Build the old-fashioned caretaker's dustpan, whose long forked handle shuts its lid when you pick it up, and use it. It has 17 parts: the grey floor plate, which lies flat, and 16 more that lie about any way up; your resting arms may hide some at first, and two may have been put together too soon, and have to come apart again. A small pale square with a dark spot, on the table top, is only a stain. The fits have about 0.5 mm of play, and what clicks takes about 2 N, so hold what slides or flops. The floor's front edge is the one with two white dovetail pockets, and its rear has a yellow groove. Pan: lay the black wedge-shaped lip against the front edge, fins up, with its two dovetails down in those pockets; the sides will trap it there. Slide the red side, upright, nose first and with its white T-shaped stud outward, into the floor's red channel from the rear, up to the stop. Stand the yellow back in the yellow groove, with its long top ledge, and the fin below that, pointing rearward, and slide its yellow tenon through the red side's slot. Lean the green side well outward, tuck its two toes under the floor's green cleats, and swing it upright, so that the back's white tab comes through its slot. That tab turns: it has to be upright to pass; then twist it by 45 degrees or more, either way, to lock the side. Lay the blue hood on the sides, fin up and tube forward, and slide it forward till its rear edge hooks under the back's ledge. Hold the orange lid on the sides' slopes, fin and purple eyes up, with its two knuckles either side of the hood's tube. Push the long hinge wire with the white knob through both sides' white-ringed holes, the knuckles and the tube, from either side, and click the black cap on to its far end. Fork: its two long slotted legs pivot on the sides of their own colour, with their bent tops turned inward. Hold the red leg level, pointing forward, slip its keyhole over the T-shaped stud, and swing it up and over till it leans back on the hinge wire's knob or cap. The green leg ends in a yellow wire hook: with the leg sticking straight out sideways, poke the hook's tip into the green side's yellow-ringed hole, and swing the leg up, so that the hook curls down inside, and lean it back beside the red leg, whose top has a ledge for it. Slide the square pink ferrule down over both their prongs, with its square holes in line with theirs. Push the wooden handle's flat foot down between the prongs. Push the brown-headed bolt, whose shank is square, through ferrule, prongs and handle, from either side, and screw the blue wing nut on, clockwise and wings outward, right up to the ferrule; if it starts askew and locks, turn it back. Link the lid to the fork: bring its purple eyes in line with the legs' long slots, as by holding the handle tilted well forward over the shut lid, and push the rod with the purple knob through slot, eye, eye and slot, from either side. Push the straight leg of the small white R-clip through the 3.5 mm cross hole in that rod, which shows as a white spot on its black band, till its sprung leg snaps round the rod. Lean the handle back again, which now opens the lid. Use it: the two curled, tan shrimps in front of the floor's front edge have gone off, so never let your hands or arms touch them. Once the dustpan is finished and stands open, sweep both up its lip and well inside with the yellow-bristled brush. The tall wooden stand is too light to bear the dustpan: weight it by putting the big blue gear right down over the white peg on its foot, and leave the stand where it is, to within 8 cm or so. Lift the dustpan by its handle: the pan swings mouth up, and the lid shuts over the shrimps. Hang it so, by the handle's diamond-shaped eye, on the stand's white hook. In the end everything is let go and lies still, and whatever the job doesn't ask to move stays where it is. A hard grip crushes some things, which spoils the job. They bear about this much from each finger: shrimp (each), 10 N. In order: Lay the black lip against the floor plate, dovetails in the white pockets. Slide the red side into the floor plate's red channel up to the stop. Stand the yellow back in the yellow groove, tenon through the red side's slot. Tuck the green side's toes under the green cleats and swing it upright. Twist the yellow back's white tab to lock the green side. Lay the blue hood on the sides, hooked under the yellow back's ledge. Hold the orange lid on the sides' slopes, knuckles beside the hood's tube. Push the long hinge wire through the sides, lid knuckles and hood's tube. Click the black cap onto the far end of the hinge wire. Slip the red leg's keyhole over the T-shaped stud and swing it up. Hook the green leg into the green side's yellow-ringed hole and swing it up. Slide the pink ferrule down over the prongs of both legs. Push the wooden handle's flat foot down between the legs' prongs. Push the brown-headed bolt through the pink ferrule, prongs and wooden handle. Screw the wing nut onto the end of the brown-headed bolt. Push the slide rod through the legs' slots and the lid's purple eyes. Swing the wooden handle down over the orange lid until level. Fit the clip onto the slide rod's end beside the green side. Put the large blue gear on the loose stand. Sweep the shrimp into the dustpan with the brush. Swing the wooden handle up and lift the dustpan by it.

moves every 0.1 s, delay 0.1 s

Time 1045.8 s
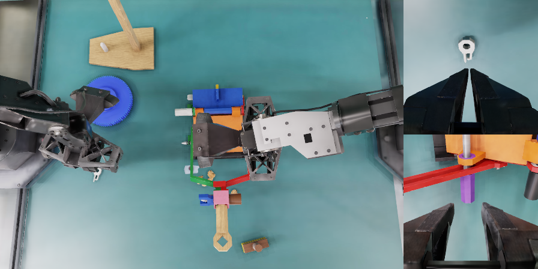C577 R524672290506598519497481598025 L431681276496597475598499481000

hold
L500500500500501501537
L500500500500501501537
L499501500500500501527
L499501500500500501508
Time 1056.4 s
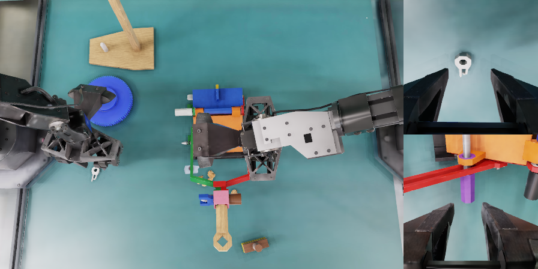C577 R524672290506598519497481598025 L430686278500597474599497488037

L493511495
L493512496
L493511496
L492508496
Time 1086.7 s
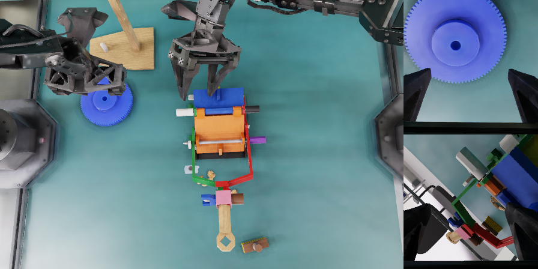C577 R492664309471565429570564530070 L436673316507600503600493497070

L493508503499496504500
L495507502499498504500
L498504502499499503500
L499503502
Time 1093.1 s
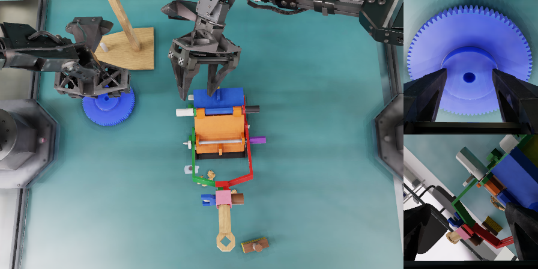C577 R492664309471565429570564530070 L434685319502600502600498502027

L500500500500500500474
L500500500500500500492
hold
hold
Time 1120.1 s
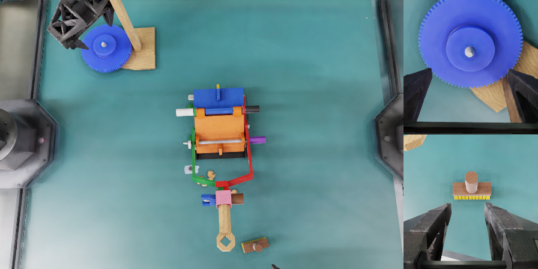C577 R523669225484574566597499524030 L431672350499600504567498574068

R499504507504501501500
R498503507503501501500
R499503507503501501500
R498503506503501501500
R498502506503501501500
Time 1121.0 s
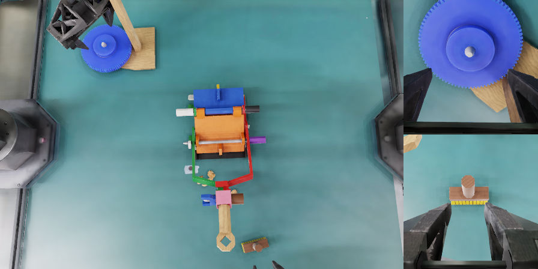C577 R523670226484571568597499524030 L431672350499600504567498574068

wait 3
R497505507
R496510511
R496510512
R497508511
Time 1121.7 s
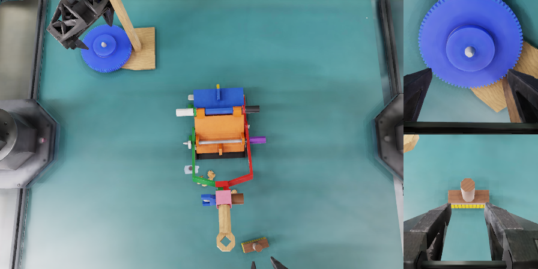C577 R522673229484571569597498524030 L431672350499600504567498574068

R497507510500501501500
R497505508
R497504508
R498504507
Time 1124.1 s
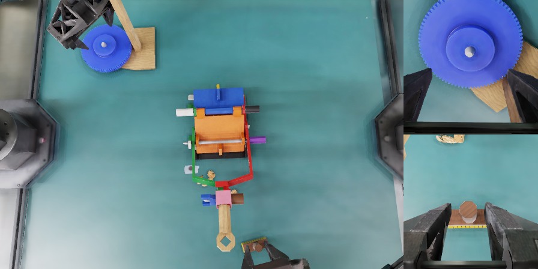C577 R521678235485571569597499523023 L431672350499600504567498574068

R500500500500500500484
R500500500500500500487
R500500500500500500487
R500500500500500500487
R499491500
R499483500
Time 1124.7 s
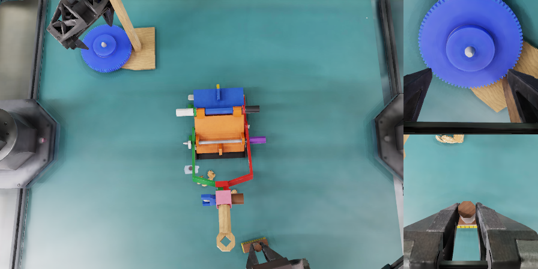C577 R521678235485570569597498523013 L431672350499600504567498574068

R498474499
R497471499
R497480499
R497490499
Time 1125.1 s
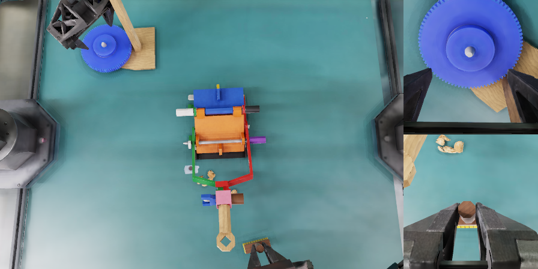C577 R521671235485570569597498522013 L431672350499600504567498574068

R497496499
R498497499
R498497499
R498497499
R498497499
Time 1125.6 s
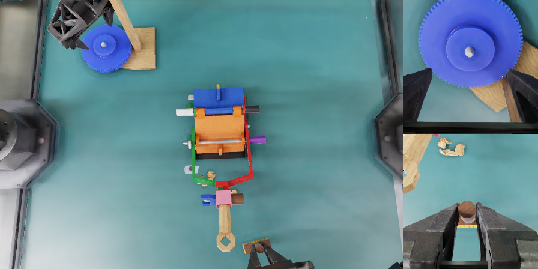C577 R521670235485571569597498523013 L431672350499600504567498574068

hold
hold
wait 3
R508495494500501500490 L501487500
R517490489 L500475500
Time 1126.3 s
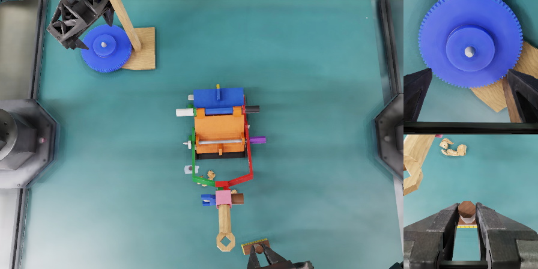C577 R521669235485571569597499522013 L431672350499600504567498574068

R525486484 L501464505503502499500
R531485479 L502459509505503498500
R524491485 L501471506504503499500
R514497493 L501473513508505499500
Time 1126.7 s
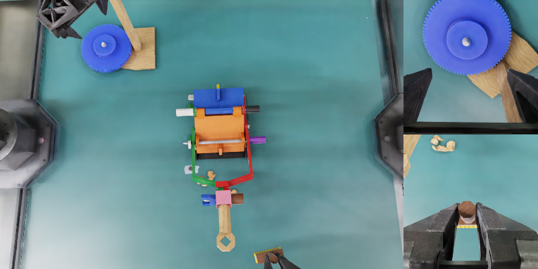C577 R528663229485571569597499523013 L431660352500600507568495573068

R507503499 L501471520512509498500
R504504502 L501472521512509497500
R504504501 L499470522513509498500
R504504501 L498467524515510498500
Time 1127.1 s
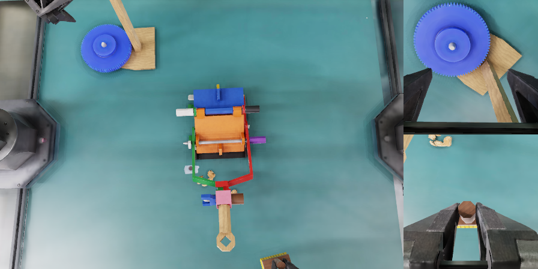C577 R529663229485571569597499523013 L431652357503598518575486565068

R503503501 L498473520512507499500
R503503500 L497472519513508500500
R501502500 L496468521515512500500
L496464521517515501500
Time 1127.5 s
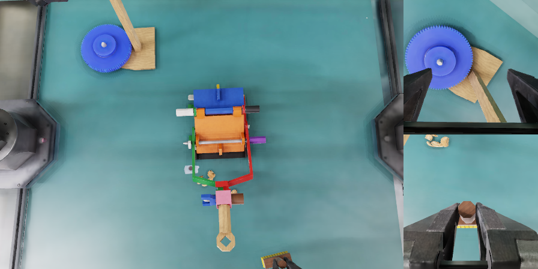C577 R530663229485571569598499522013 L430643363507595531582477553068

L494465520517515503500
L493469515515515505500
L492472512514516507500
L490478508511517509500
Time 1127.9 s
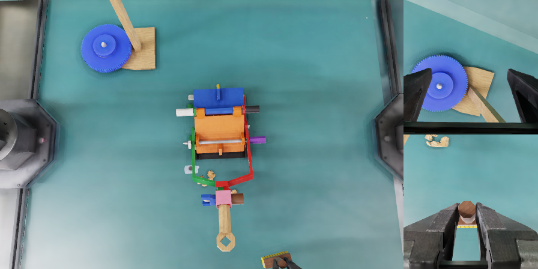C577 R530663229485571569598499522014 L428633368510588546591473531068

L489482506510517510500
L488488503507516511500
L488494499505516512500
L488501496503516514500
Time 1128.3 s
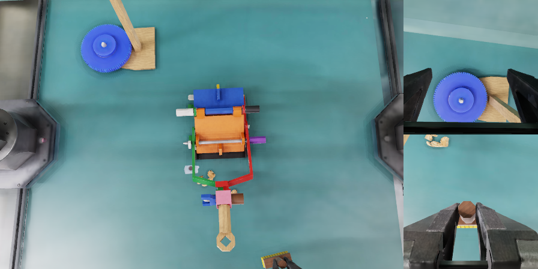C577 R530663229485571569598499522014 L425626369511584553598483507068

L488505494501516515500
L488508492499517515500
L489509491498517514500
L490510490497516514500
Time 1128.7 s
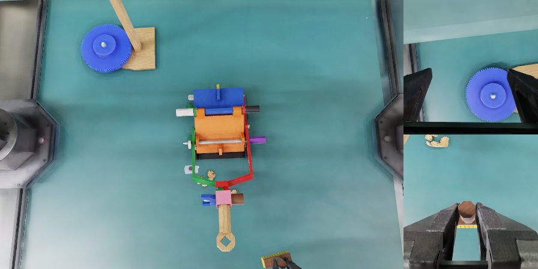C577 R530663229485571569598499522014 L421627367507585552599500485068

L490510490496516514500
L491511489495516514500
L492512489495516514500
L492512488494516513500
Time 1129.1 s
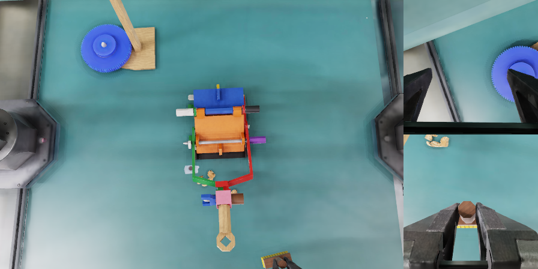C577 R530663229485571569598499522014 L418630363502589546591517462068

L493512488494517513500
L494512487494518512500
L495512487493518512500
L495511487493517512466
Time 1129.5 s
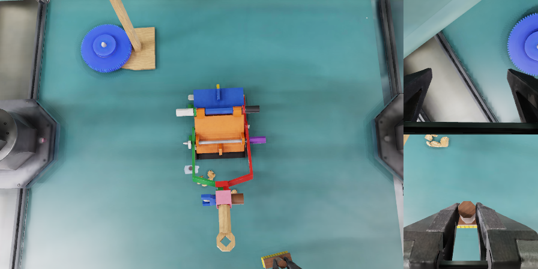C577 R530663229485571569598499522014 L415632360498591541579526444068

L495511487492517512466
L496511487492518511479
L495511487492518511500
L495511486492518510500
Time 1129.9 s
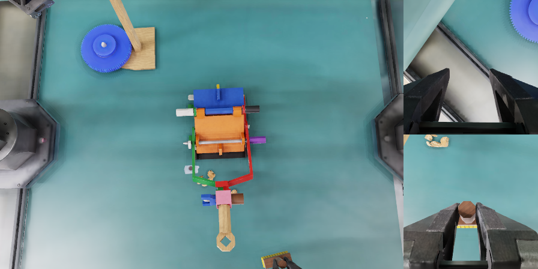C577 R530663229485571569598499522014 L413634356494594534560530426035

L496510486492518510500
L496510487492518510500
L497510486492519510500
L498511486492519509500
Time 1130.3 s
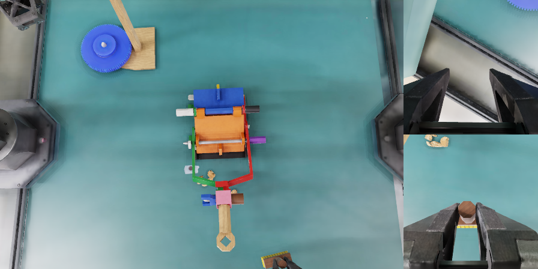C577 R530663229485571569598499522014 L412637352488596526534529411035

L499512486493519508500
L503514486493520506500
L506515485492520505500
L515519483492520500500
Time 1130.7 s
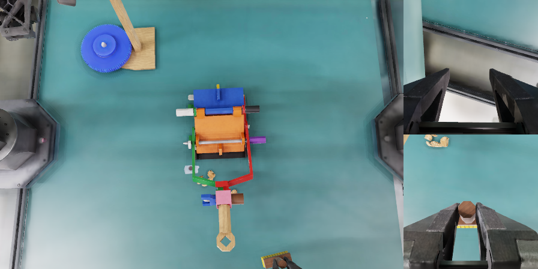C577 R530663229486571569598499522014 L412640347487597522509523403035

L522522481493520496500
L529523480494517491500
L533523479494514489500
L527519484495510491500
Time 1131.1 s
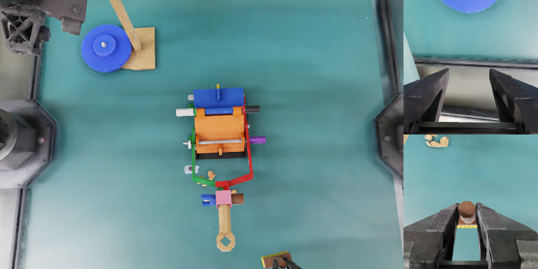C577 R530663229486571569598499522014 L421647341500599517489517402035

L529517484495507490500
L532518482495505487500
L532518482495505487500
L534516481495504487500
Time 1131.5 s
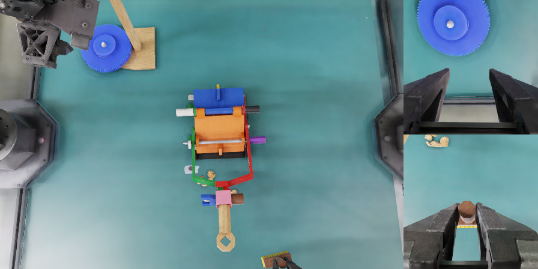C577 R530663229486571569598499522014 L430651337514598514485516402035

L537514481495503486500
L535514481495503487500
L536512481496503487500
L537511480497503487500
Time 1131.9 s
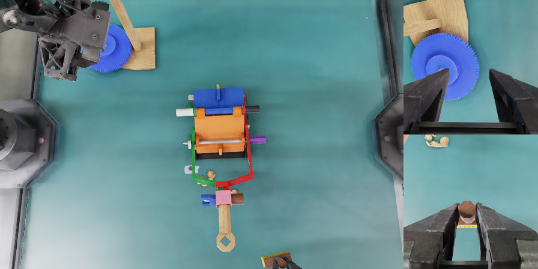C577 R530663229486571569598499522014 L442654331531595509483515403035

L539511479497504487500
L539510479499505487500
L539508480500505488500
L539507479501506488500
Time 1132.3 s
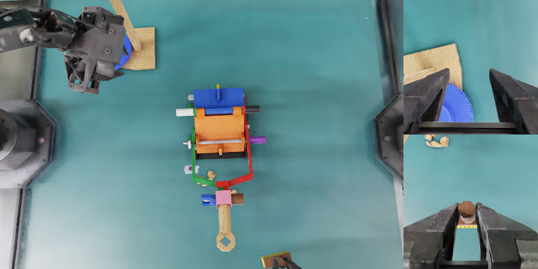C577 R530663229486571569598499522014 L456655325547588507481518404035

L526507485500504493500
L525506484502505493500
L528507481503506492500
L533506477504508490500
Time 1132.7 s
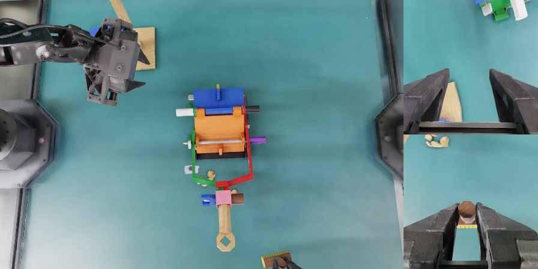C577 R530663229486571569598499522014 L466656320557582507476524406035

L534506474505508490500
L531505474505507490500
L528505475504506491500
L519505483503504494500
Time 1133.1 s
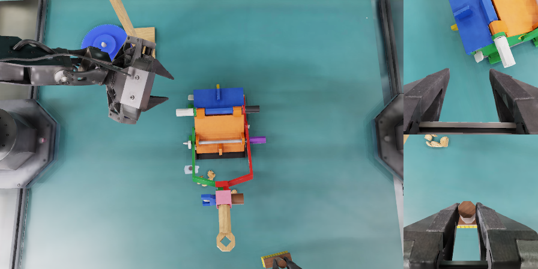C577 R530663229486571569598499522014 L478656311568573506471534411035

L514506485502503495500
L512505486502503495500
L511505486502502496500
L509505488502502497500
